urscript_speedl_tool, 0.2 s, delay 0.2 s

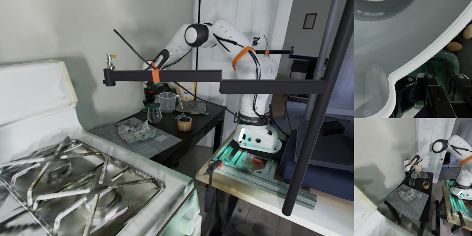R -200 520 1316, -7 100 3, -42 0 -91, 16. Camera 539, 0 41 91, 100 0 0

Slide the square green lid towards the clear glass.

speedl(in_tool([0.002, 0.000, -0.002, 0.00, 0.00, 0.00]), a=5)
rq_move(208)
